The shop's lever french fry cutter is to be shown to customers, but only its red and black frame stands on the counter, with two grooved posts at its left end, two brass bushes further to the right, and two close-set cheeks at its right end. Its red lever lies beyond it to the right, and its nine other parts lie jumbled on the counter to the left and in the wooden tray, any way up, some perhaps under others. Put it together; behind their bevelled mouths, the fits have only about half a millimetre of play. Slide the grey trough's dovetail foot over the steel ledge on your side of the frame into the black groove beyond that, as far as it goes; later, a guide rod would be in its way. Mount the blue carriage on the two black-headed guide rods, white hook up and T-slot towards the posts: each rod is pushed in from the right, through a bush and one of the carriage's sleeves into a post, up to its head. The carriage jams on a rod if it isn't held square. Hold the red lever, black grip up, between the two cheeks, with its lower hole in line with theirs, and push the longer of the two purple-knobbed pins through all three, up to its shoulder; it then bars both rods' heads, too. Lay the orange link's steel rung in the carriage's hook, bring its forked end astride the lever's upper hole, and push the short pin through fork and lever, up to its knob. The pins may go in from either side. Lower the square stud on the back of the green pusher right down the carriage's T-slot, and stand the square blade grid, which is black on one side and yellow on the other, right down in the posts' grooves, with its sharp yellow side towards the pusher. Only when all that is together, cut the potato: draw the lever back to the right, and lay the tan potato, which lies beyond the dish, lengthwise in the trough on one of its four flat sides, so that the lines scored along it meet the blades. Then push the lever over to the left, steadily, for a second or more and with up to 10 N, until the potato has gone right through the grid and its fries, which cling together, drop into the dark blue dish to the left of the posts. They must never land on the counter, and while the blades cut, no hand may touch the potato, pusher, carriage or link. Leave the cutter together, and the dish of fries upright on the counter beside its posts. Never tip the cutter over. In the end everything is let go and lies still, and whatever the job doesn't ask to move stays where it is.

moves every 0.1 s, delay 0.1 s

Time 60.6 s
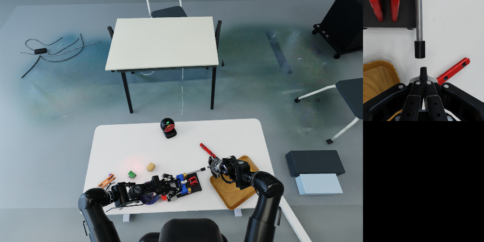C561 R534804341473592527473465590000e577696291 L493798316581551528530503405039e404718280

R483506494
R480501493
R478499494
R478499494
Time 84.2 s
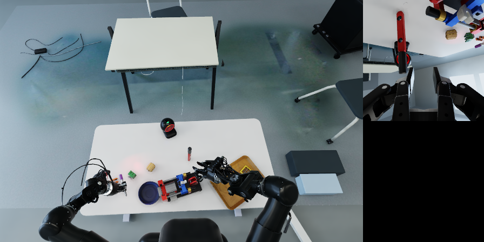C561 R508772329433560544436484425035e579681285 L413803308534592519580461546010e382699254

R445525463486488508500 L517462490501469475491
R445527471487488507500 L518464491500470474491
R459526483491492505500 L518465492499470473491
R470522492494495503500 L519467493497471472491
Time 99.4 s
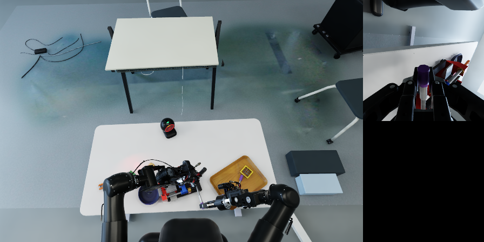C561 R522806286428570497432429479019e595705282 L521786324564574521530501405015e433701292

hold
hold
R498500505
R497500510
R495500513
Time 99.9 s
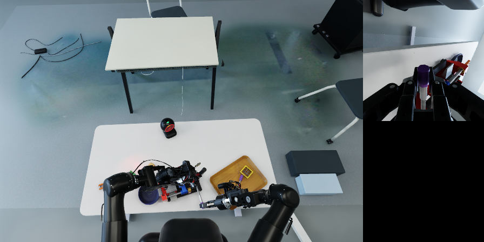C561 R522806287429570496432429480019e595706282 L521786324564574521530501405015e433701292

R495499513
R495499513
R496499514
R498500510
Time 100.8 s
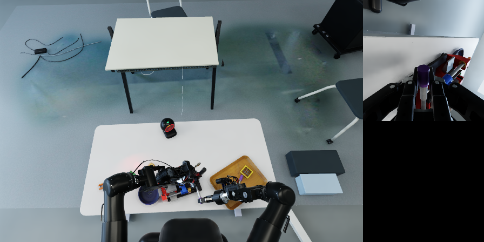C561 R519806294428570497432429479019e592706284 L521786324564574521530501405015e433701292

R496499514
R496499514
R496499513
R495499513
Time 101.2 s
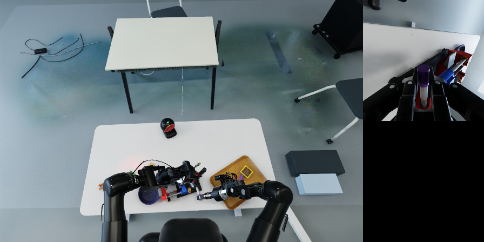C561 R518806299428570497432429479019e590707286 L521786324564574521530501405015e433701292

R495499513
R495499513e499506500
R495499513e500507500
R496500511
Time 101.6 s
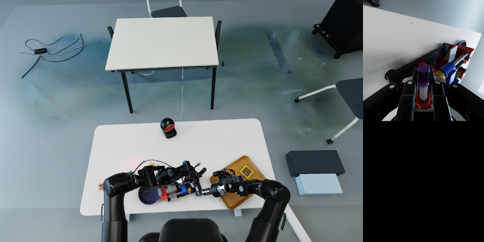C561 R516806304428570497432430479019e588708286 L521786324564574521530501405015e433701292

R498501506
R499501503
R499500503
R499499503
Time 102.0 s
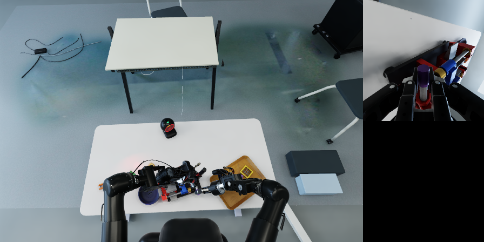C561 R516806305428570496432429479019e588709287 L521786324564574521530501405015e433701292

R499499503
R499500503
R499500503
R499499503
R499499503
R499499503
R499499503
R499499503
R499499503
R500499502 L503501500499500504500
R500499501 L505502501498500508500
R499499501500500500514 L507503501498501509500
R499499501500500500512 L507503501498501509500
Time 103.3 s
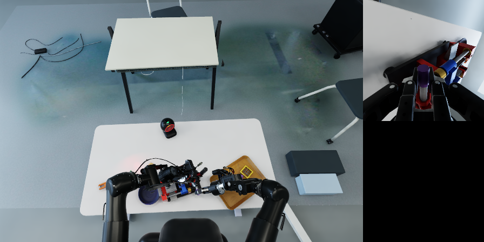C561 R516806305428570497432429479022e588709286 L522787325558579519530500405015e437700292

R507493500500500500508 L504501501499501506514
R514487498 L502500500500501502513
R527478501500501499500 L495491499501500500509e489499500
R534472504500503497500e527477479 L489483497e481493499
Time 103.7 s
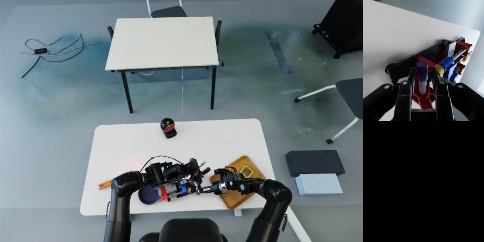C561 R519803305428570497432429479030e591706285 L523787325554582517529501404027e440698292

R549477515500511490500e529472474 L478472496501500500500
R560484523500518485500 L470464496504500500500
R565492527499520481500 L452467499508500502500
R564498529497520480500 L436477499510500504500
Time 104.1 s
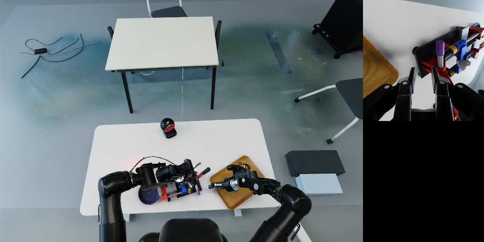C561 R539796312441581507419442493030e600696277 L513777321554582519528504404027e429692290

R563502527495519480505 L426490501508498506506
R564504526494518480505 L426496501506497507506
R564507524492517480500 L426502502505497508509
R563508522491517480500 L427505501504497509506
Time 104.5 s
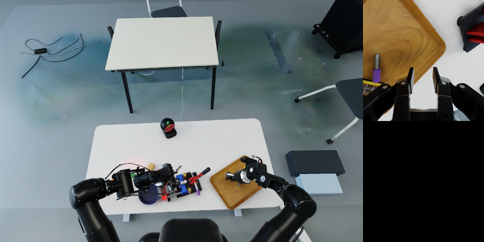C561 R569798324474596513407472525034e598692278 L482774320544585529527518405034e408683279

R554518516488514482500 L426509501503496509508
R545528511486511485500 L427510501502495510506
R524533502488505491500 L428511501501495510508
R507531497491501496500 L428512502500496510506e475503474
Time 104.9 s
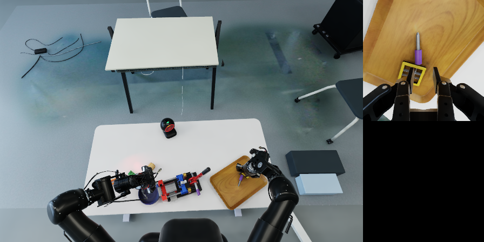C561 R587804330495600502410495543034e591697284 L456778319532589532528523407043e397681269

R498519494494500499500 L428514502499497511507e479504477
R499508496 L426517501499497511500
R499501498 L428518500498499511506
R500501498 L428518500496500512500
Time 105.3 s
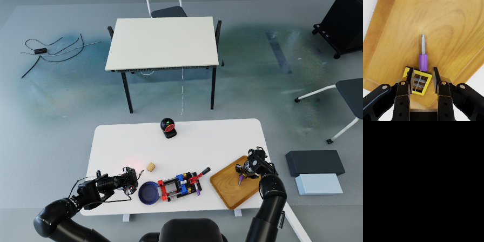C561 R587810330497600496410500544034e586705288 L428784318517593531525527407051e390682261

R499501498 L429520500495502513500
R499501498 L429522500494504514500
L430526498492507515500
L432529498490509515500
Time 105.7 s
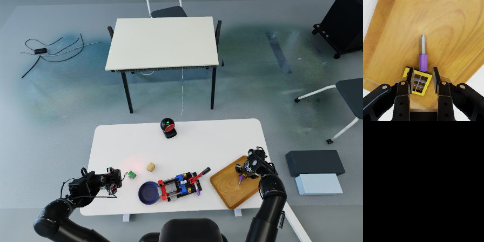C561 R587810329497600495410500544034e586705288 L395794318499598522513522403054e391685264

L440534498487511514500e525521538
L446537498486513513500e530532542
L466533500488513510500
L481530499490510507500
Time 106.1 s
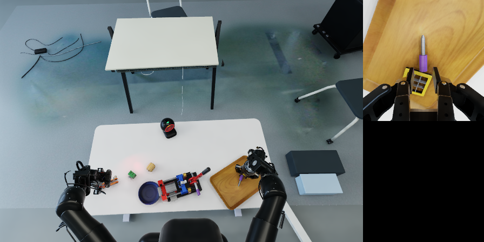C561 R587811329497600495410500544034e586705288 L374806317485599506495506400054e398693275

L493518498494506503500
L498507499498502501500e508508507
L500501500e505500504
hold
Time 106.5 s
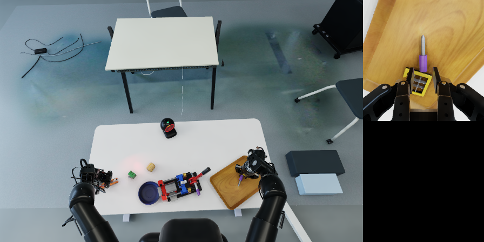C561 R587811329497600495410500544034e586705288 L373811316483599501491500400054e401700279

L501499502
hold
hold
hold
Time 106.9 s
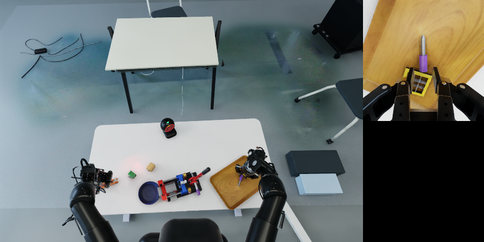C561 R587811329497600495410500544034e586705288 L373811316483599502490500401054e402700280

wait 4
R500509499 L498509500
R500518499 L496518500
R500522498 L497524498
R499522499 L498525497e510526506
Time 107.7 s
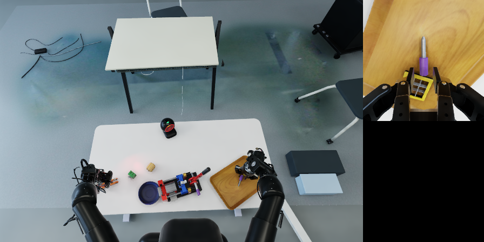C561 R587816329497600495410500544034e585709288 L371815317483598503490501400054e403705281

R500518499 L498520498e511522506
R500514499 L498516498
R500507500 L500509499
R499502501 L501505497
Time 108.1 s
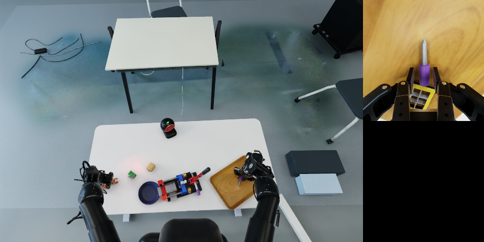C561 R587822328497600495410500544034e583714288 L370821317483598502490501400054e405711282

R500500501501500500466 L501502499499500500460
R500499501501500500466 L501501499499500500460
R500499502501500500478 L502501499499501499460
R499499502500500500484 L502502498500500499469
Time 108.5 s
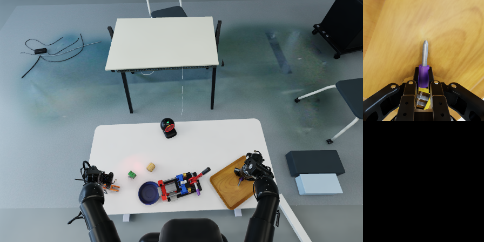C561 R587822328498600495410500543016e583715288 L370821317483598502490500401031e405712282

R499499502500500500484 L501502498500500500469
R500500500500500500484 L501501498499500500469
L501501498
L501501498
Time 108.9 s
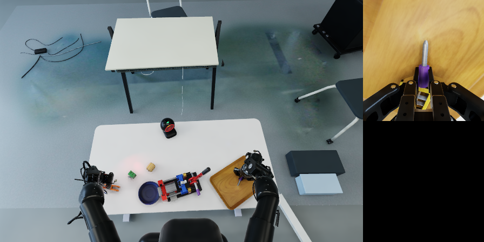C561 R587822328497600495410500543016e583715288 L371821317483598502490500400031e405712282

L500501499
hold
hold
hold
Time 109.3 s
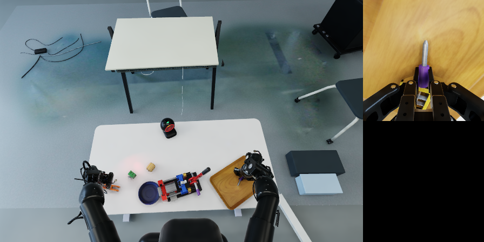C561 R587821329497600495410500543016e584714288 L371821317483599501490500401031e405711282

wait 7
R500490500 L501491499
R500480500 L501481499
R498466503504507503490 L504462503505495498490
R497458502507514506490 L509449505511490495490
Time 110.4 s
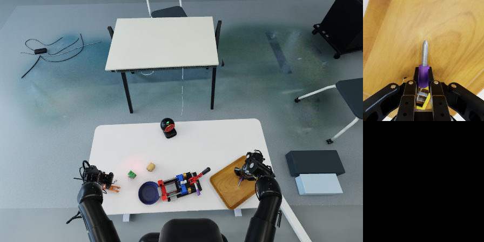C561 R587817328497600495411499545016e586709287 L372817315484599501491499400031e405706281

R491459497509524512490 L531448505514487490490
R485464493509531517490 L550452505515485486490e490442475
R480471485506535519490 L563461505514487483490e493454475
R476476483503537520490 L564466504512490484490
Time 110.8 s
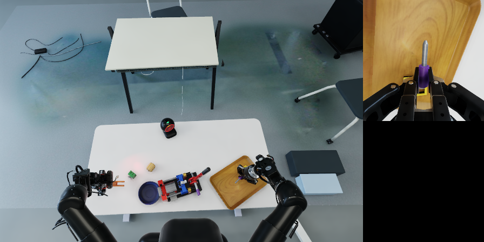C561 R581803326479597510434479572016e598695278 L387800316497599517511517402031e400685274

R469480479498538520490 L567472502508493484490
R466482477495539520490 L569475502506495484490
R460485474489539519490 L568478502505497485490
R457487471484539519490 L568480501504498486490
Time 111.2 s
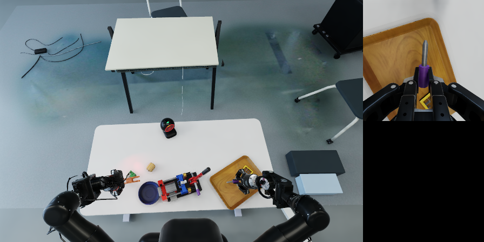C561 R567795315461589522500476597016e608690265 L418789316519594529527523406031e399675268

R453488472479536517490 L568483501502500487490
R453491471475534516490 L569484499501501488490
R453493474472530514490 L569486499500502489490
R454495475470527514490 L569488498499504489490
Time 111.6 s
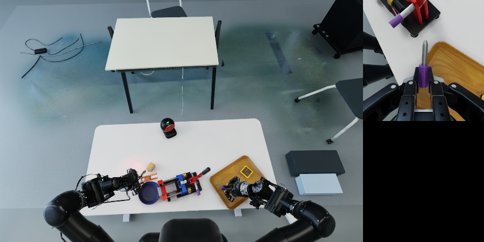C561 R550791306452586516546509588016e610690263 L442784317533589531531521407031e402674269

R456495483470525514490 L569491497498504490490e517507518
R459496487469524514490 L569494496497504490490e520510521
R465497500473522514490 L570498496496503491490
R470499509476521514490 L570500497495502492490
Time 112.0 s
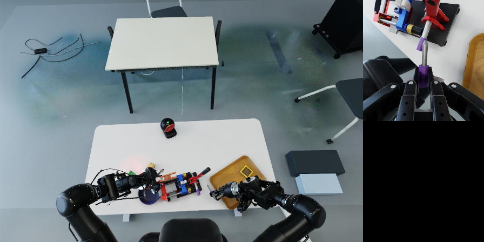C561 R532788300436577499568557546016e606694270 L474779317549583527530513406031e411678278

R480501514483516511490 L565509497494502494490
R487502515489511508490 L558517498492500495490
R493501509495506504490 L538523497492498498490
R497501501 L521525497493498500490
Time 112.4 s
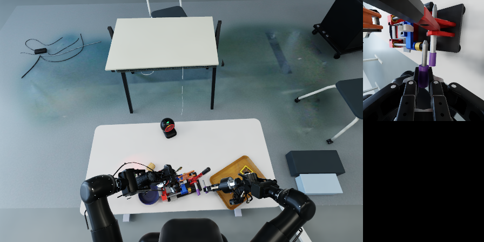C561 R526788306428569499567571522016e603699274 L497784317555581519532501405031e422684286

R498500498 L507516500496499500490
L503505500
hold
L501499502
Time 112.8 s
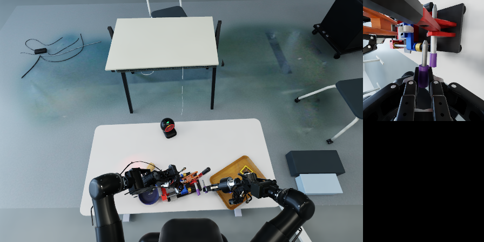C561 R526788305428569498567571522016e603699275 L498789317555582517533498406031e426688289

L501499502
L501499502
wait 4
L499504500499499503490
L498508499498498506490
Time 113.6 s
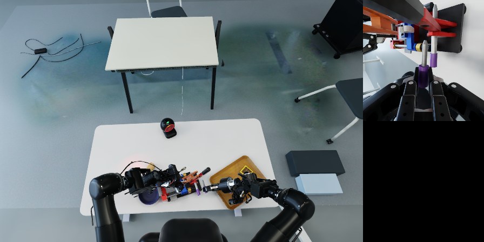C561 R526788305428569498567571522016e603699275 L498789317554583517533497406031e426689289

L499512500499499504490
L500514501
L500514500499499502490
L500512499498499504490
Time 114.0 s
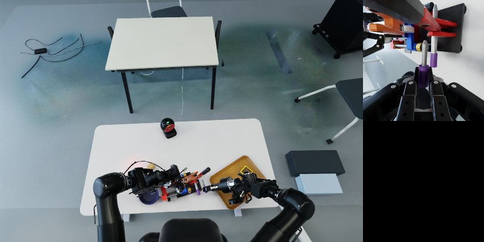C561 R526788305428569498567571522016e603699275 L498794317550585516534498406031e429690290

L501506500498500505490
L502502500498500506490
L502499501499500507490
L503499501499501507490
